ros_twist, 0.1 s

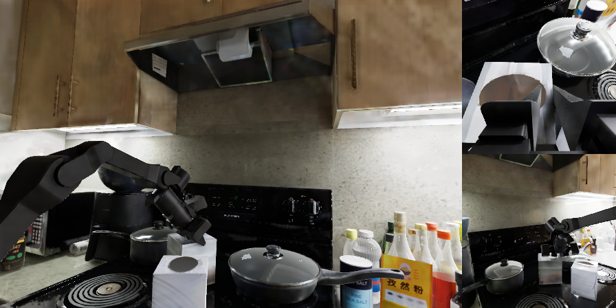R 550 -146 138, 49 -45 -75, -68 -73 0, 16. Camera -122 -371 340, 98 20 8, 20 -98 3

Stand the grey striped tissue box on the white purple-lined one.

twist: {linear: {x: -0.021, y: -0.013, z: 0.105}, angular: {x: 0.00, y: 0.00, z: 0.00}}
gripper: {position: 0.014}
